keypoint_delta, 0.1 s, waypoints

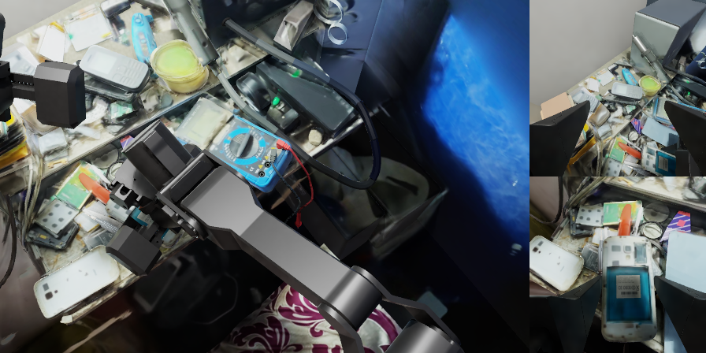R -171 735 251, -54 82 20, 49 11 87, 57. L -268 506 346, 11 63 76, 99 2 -16, 86. Camera 785, 0 92 38, 100 0 0

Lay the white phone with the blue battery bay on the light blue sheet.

R521487511506503526511498507
